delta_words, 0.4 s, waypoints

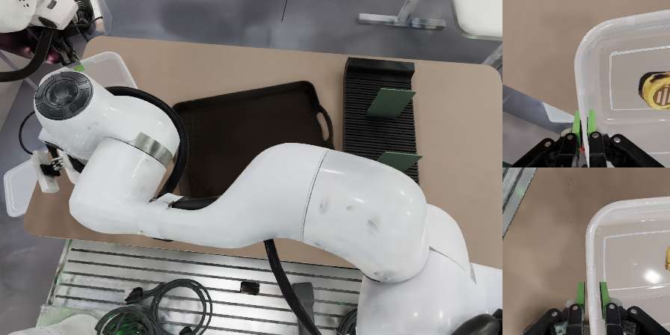R -290 660 252, -20 98 9, -46 -17 87, 18. L -441 660 535, 0 100 0, 47 0 -88, 10. Camera 889, -1 93 36, 100 1 0

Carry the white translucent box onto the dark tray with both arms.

R up 20 tipaway 0 close 18 L up 20 close 10
